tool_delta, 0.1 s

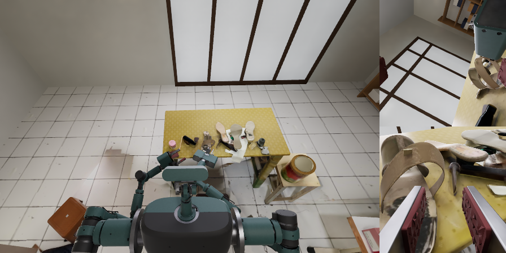R 126 1115 676, 41 36 84, 90 0 -44, 26. L -80 1039 594, 85 -24 47, 37 90 -22, 82. Camera 1198, -2 78 63, 100 2 0

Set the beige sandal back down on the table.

R499500485500499501500 L500500500500500500501
